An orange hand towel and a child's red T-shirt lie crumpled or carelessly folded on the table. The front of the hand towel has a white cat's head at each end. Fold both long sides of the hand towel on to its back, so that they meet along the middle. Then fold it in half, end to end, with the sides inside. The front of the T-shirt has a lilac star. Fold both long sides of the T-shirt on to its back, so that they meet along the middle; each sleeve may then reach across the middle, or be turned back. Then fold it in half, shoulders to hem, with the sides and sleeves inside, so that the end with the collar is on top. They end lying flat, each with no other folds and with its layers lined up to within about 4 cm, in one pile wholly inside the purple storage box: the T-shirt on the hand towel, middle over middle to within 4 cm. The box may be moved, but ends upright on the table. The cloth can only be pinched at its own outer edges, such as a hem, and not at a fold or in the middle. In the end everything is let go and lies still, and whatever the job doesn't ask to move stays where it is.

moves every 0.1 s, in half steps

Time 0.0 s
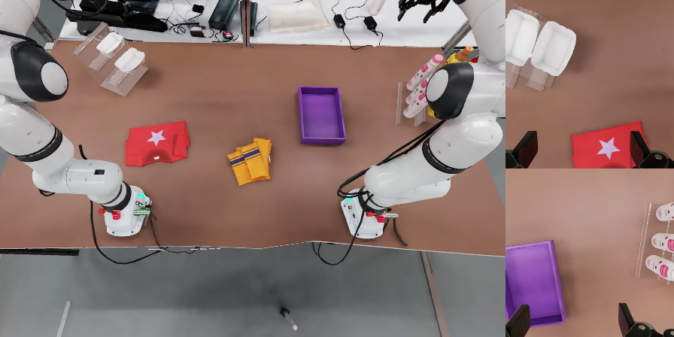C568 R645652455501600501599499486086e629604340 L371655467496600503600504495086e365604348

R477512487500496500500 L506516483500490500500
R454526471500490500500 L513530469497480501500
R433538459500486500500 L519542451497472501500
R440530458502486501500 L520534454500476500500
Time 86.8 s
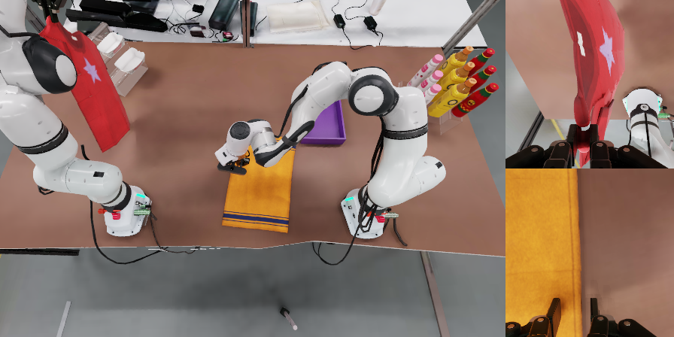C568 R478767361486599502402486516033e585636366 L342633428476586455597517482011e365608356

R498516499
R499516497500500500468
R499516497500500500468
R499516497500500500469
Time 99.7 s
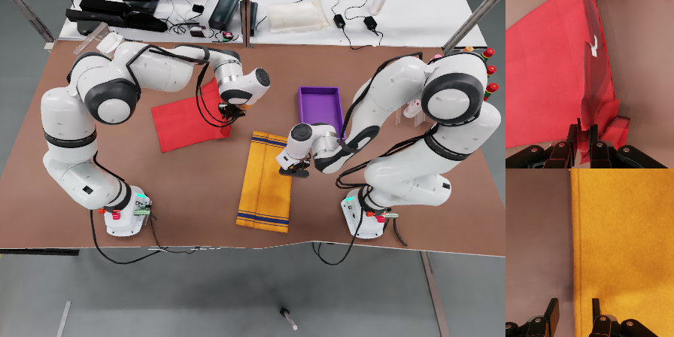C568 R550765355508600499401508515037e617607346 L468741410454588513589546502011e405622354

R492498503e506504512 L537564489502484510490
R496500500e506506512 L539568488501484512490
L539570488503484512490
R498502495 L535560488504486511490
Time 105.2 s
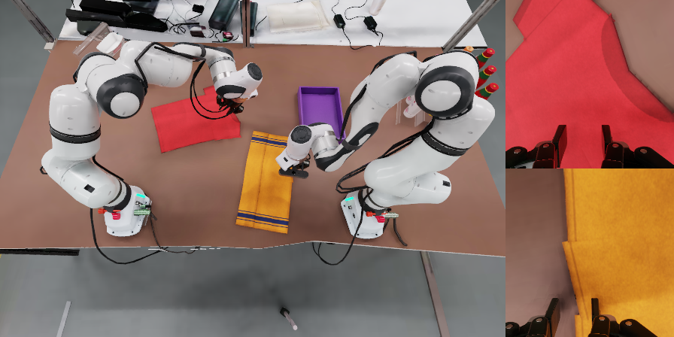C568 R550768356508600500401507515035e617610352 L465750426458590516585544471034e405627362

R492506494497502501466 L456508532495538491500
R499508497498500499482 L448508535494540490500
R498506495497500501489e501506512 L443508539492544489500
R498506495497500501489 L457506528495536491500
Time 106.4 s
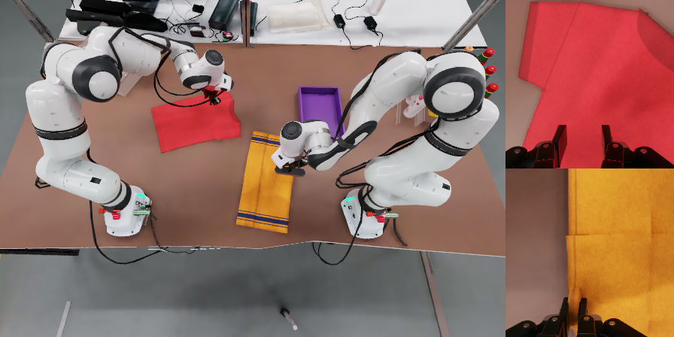C568 R550760356519598499403519517012e619609351 L444755446479596519562528427034e387622367

R462422504492496476490 L467504522495530491500
R455424501490498475490 L467504522495530491500
R449426495488498474490 L470504521495530491500
R435438491486496473490 L476506517495528491500
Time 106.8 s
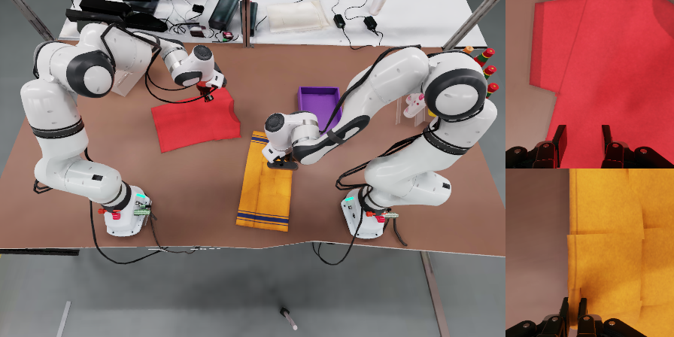C568 R547751358530595499406530518012e617609350 L438756451483597518553524419034e383622369

R424452492486496473490 L482506514495526491500
R415464492484498474490 L488508510495522491500
R410470488482500473490 L491510509495522491500
R411482486482502473490 L494512508495520491500
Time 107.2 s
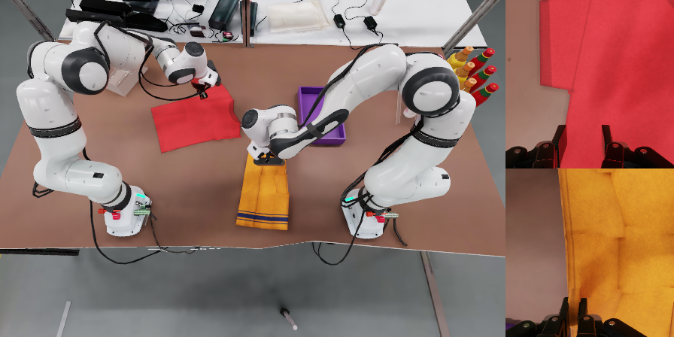C568 R537744361545589499412545516012e605616356 L432756455487597518543522413034e379622370

R411494486482504473490 L496514509494520490500
R412504484483504472490 L498520508494518490500
R411510486484504472490 L501528507494516490500
R405520490486502473490 L505532509494516490500
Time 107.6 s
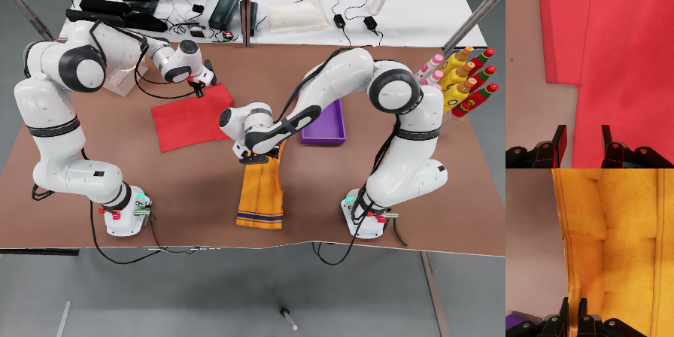C568 R527744362557582493419557514012e591628363 L428757457489598517536520409034e376622372

R396530494489502477490 L507536508494514490500
R414548494492500485490 L508534511494514488500
R431562491493500492490 L509534513494514488500
R457548488495500497490 L514526513496510489500
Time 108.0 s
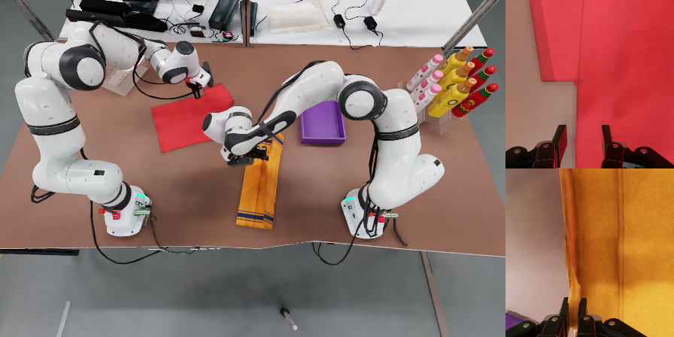C568 R517753362563577491424564513012e577642365 L426761458491598515530517406034e374624374

R475540488 L515524516496510489500
R486530489 L516524517496510489500
R486516489 L518522513496510489500
R482512487 L520518510496506489500
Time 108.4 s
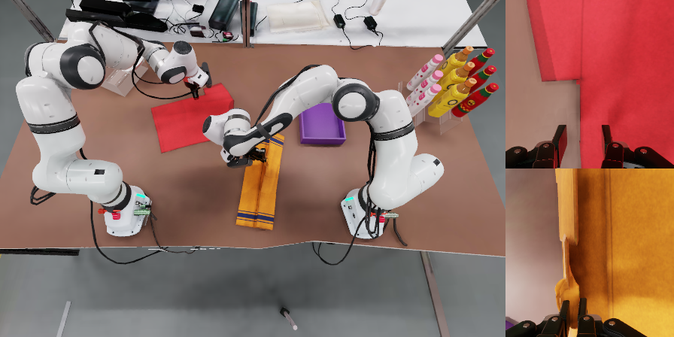C568 R517757363564576489425565513012e576646366 L424763460492599514527516405034e373626375

R480510486 L523514507498504490500
R480510486499496502525 L526510506498502490500
R480510486499496502525 L527508504500502491500
R480510486498496504525 L527508504499502493500
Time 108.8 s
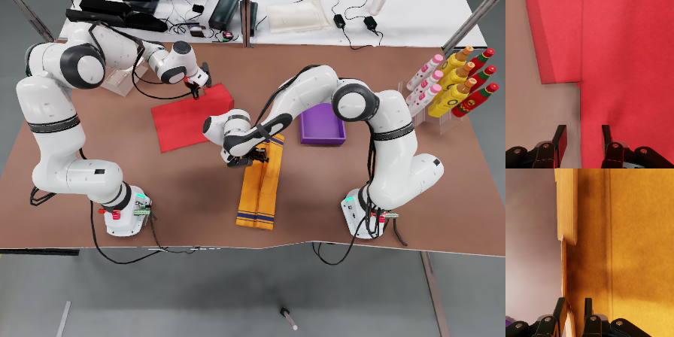C568 R517757363565576490426565513022e575646366 L425764460493599514526515405034e372626376

R478508485498498504514 L521508503499502493500
R482500487 L512508503
R486494493 L505506504
R493492497
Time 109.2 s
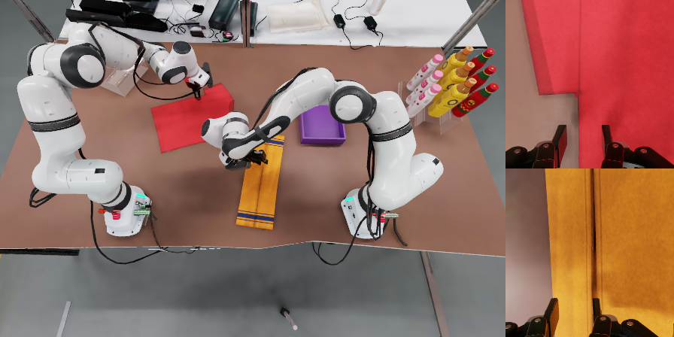C568 R515759361564576490425565512037e574648366 L427765460497599514526514405034e371628378

R498492499
R504494502 L501496498
R506496501 L499496497
R507496499 L499496497
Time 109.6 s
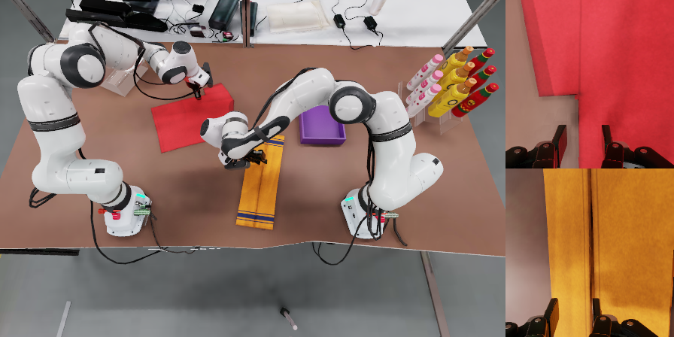C568 R514759361563577490424564513037e573648365 L428765461497599513526514404034e371628378

R505494498 L496496498
R494488499499500506500 L496496498
R487482500499500511500 L496496498
R481478502500500513500 L496496498
R482474500499498515500 L496496498
